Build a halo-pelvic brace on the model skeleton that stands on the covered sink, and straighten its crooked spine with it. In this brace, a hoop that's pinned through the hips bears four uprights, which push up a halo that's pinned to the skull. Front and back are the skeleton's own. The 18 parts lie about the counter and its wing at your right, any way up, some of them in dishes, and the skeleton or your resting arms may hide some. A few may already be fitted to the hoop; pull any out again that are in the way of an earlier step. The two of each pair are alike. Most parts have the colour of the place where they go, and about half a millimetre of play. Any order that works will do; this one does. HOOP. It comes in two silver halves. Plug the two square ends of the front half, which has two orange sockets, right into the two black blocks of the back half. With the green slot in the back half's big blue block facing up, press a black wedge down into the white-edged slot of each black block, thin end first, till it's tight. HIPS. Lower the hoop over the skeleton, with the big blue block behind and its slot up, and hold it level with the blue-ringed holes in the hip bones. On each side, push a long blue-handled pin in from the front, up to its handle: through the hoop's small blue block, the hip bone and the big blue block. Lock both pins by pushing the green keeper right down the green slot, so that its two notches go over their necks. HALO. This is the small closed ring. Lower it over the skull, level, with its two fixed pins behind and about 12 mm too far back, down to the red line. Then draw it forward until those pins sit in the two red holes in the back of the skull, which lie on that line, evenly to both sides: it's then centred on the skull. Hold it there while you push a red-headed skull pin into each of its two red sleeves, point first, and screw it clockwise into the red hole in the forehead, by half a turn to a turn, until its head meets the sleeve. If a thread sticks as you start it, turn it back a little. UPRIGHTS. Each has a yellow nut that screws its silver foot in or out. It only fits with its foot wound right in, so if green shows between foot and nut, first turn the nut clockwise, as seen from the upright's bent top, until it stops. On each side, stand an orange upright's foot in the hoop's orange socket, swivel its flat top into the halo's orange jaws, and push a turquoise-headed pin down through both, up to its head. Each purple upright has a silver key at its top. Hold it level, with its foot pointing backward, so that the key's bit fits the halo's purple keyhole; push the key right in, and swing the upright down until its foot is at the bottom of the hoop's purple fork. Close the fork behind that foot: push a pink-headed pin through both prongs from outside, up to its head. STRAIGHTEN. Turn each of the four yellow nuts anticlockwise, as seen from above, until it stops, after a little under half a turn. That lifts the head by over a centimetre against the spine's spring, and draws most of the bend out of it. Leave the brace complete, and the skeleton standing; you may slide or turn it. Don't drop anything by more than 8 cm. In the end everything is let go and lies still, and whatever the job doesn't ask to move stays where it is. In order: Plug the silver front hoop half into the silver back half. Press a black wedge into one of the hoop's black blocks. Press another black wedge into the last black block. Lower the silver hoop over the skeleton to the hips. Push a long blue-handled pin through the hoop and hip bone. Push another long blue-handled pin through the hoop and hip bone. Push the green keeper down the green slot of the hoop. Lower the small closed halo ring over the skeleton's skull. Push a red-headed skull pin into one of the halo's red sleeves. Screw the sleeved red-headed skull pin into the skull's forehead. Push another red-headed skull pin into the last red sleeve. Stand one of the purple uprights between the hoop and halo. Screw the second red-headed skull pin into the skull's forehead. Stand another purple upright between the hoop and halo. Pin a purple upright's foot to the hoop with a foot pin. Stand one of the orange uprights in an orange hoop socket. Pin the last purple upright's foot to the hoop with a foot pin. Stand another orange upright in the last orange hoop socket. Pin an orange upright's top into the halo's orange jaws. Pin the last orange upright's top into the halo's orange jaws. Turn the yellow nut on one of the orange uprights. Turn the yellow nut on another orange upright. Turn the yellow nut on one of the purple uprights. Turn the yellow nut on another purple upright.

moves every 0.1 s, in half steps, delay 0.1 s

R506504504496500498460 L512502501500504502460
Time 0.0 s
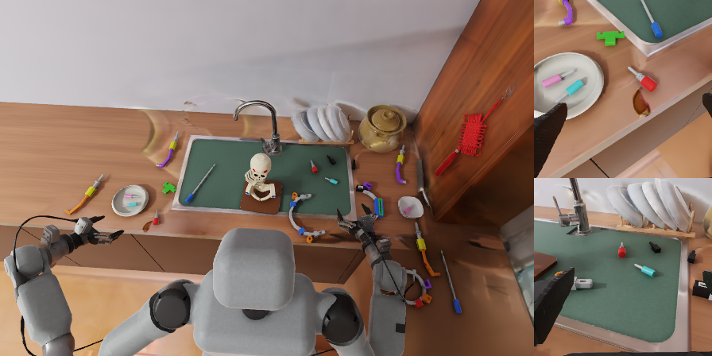C556 R579764397479523595598500522101e583777241 L359769382547559566582498443101e370745257

R512510505492500499460 L522502502500508504460
R529518512482500497460e571460515 L548506504501516510460e491464493
R539526515474500496476e598442523 L567508507503524514460e487454493
R545532517471500492487 L577512504501528514467
R547532517471502494495 L573510505501526512479
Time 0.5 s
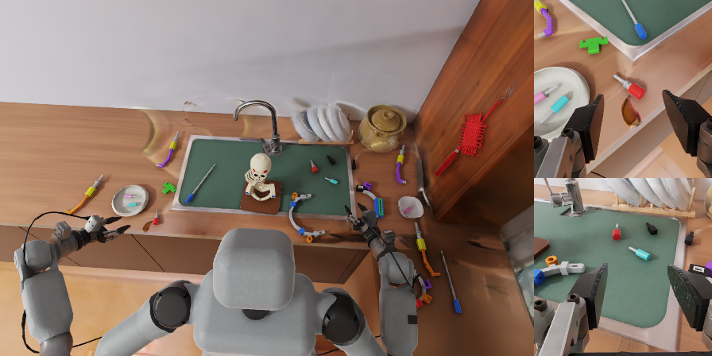C556 R584768399479538590597501522051e596769244 L368769384550561562575505434041e368740257

R559530516474506496500e600388521 L577510506501526514492
R569540509471510494500e591374515 L583510506501528516500e483460511
R580544500477516494500 L585508506503530516500e481454513
R582540494486520495500 L583510504501528516500
R583544490494526496500 L583510506501528516500
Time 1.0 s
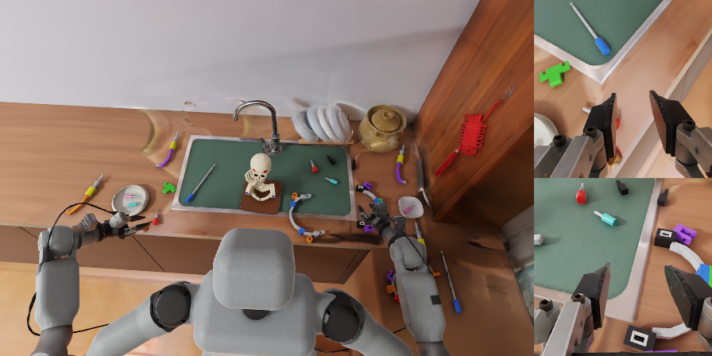C556 R600776402488556582599501513048e615749250 L388771385555566550556515419027e364733260

R583546488498530496500e494482478 L587508508503530516500
R572558491496528498500e505472490 L585510506503530516500
R562566495492524497500 L583510504501530516500e477466542
R543562513494516498500 L581510504501528514500e477464546
R528552528496510500500e539458541 L577510504503528514500
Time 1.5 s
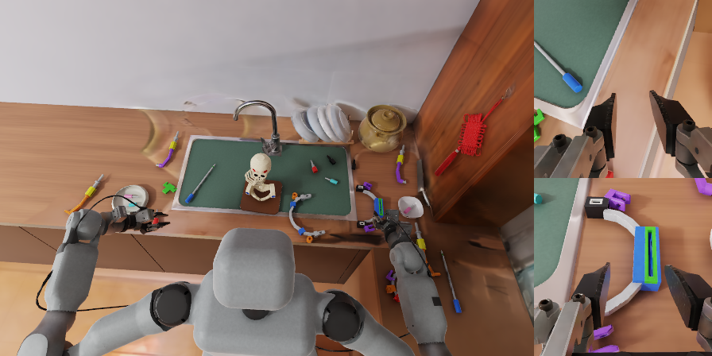C556 R618789401509560580599498490048e616745248 L408773388557573538532524408027e359728270

R518534523496506500500e539448537 L581510504503530516500
R511526507 L589510505503530516500
R506514502 L607512506503536520500
R502506500 L619514507504542524500
Re508474505 L621514507504544522500
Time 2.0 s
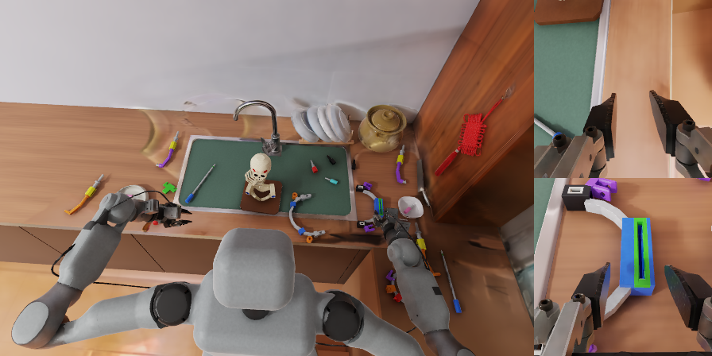C556 R621795405512561578599498487048e621738254 L430776390553581526501530404027e355721288

Re510470505 L613514506501540520500
L605514504501538520500
L601512505503536520500
L599512507503536520500
Re508476505 L597512509503536520500
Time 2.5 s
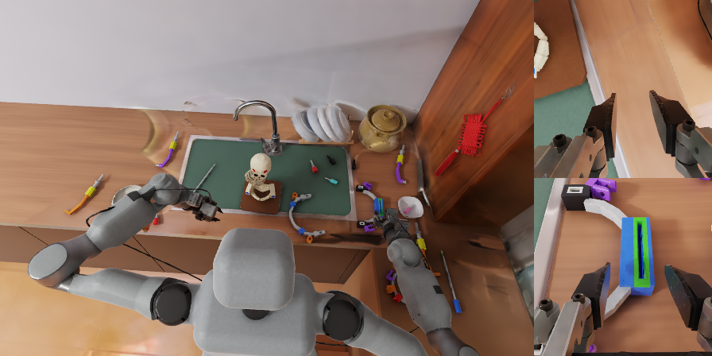C556 R621795405512561578599498486048e622735255 L458778392544589511464529411027e358710323

Re508474505 L595512511503534520500
L595510509503534518500
L597510511503536520500
L597510513503534520500
L601510513503534520500
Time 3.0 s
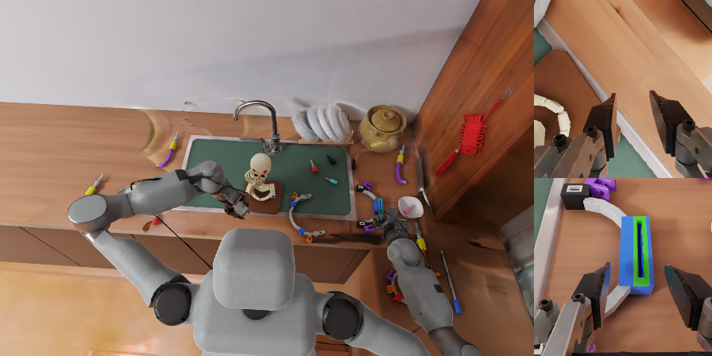C556 R622796405512561578599498486048e623733255 L482781395529596503434522429027e378700356

Re506482506 L601510515503536520500
Re506482506 L605510514505538520500
L605510516505536520500e655456565
L605510514503536520500e662456548
L602510523506536522500
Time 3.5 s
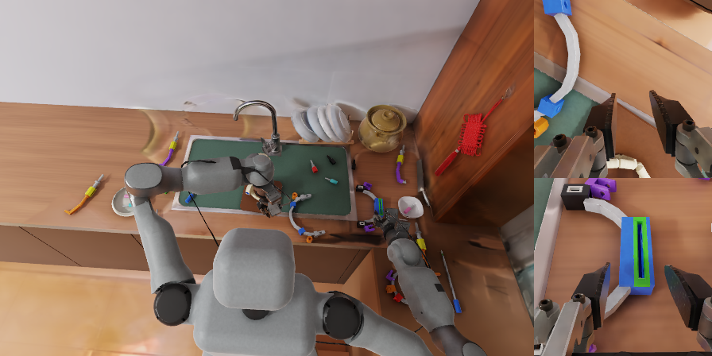C556 R622795405512561578599498486048e624731256 L509784397512599499411510456027e412692378

L582518520505526516500
L565526515503520512500
L537534509501512510500e570498503
Re504486504 L524532504500508506500e550496500
Re504486504 L507520508
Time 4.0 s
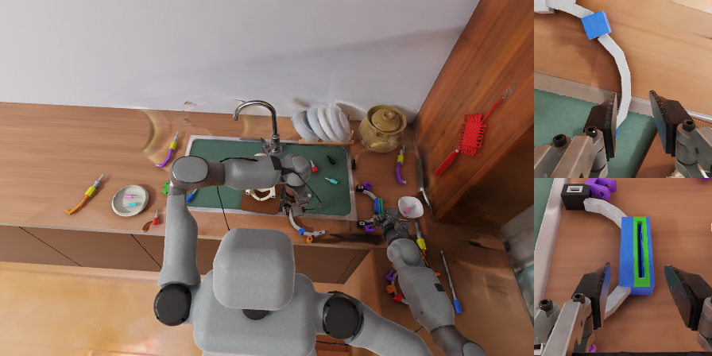C556 R621795405512561578599498486048e624730256 L526790399500600500403500476027e440690383

L506510506
L504506502
L502506500
hold
hold
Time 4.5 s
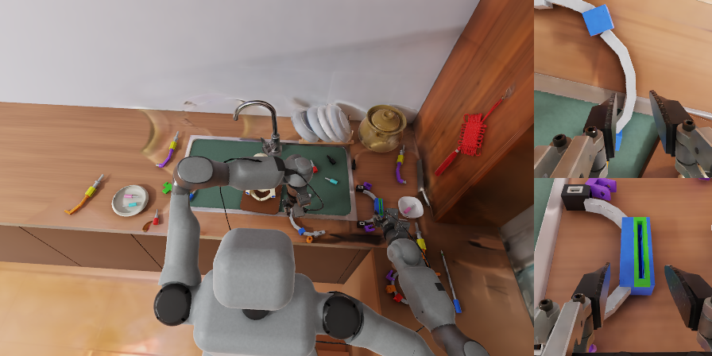C556 R621795405512561578599498486048e624729256 L527791400499600500403500476027e443690383

hold
hold
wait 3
R503506510 L500510500
R503512518 L500520500
R506524528 L498538498
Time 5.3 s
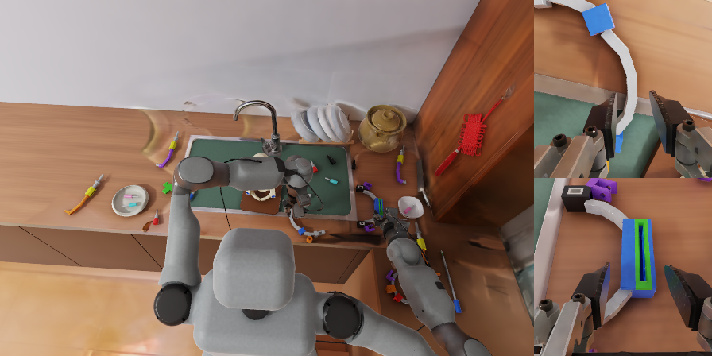C556 R621796406512561578599498487048e625728258 L527793400500600500403500477027e443691383

R509532537500502498500 L500550500500502500500
R510530533 L498546498
R508526523 L498536498
R507516514 L500520500
R505508508 L500512500
